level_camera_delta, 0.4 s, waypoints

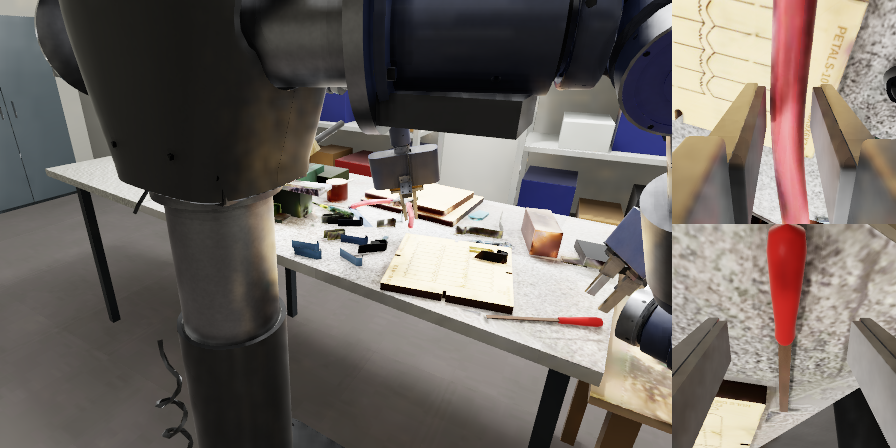R 506 434 666, -41 91 8, -12 3 -99, 46. L 191 383 964, 21 97 8, -97 20 17, 18. Camera 503, 0 39 92, 100 -1 0

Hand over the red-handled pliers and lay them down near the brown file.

R500500500500500500499 L478492409505557504482
